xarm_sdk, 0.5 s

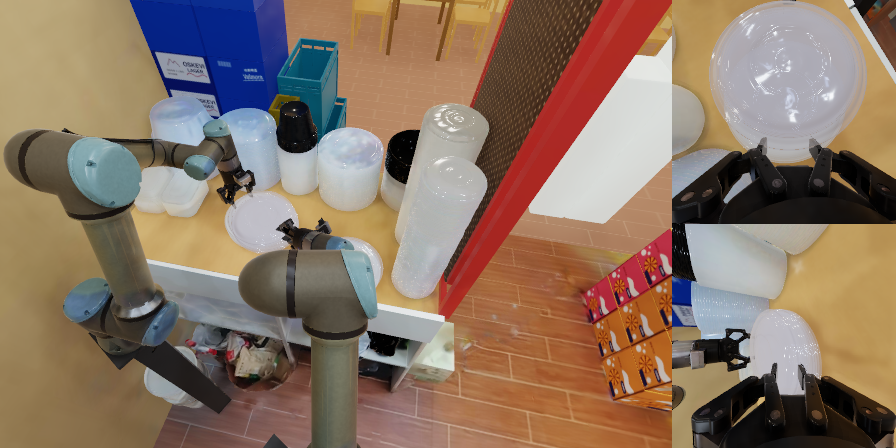R 514 148 78, 7 85 -52, -5 -51 -86, 36. L 536 378 61, 0 -8 -100, -100 8 0, 70. Camera 84 -403 1011, 49 37 -79, 62 -78 2
right.set_servo_cartesian([514.3, 148.0, 78.2, -121.1, 0.2, -4.9])
right.set_gripper_position(345)
left.set_servo_cartesian([535.6, 378.2, 60.9, -179.7, -4.8, -94.9])
left.set_gripper_position(680)

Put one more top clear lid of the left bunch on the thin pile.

right.set_servo_cartesian([514.7, 151.0, 79.5, -121.1, 0.2, -4.9])
right.set_gripper_position(344)
left.set_servo_cartesian([536.0, 379.3, 60.0, -180.2, -8.4, -94.7])
left.set_gripper_position(678)
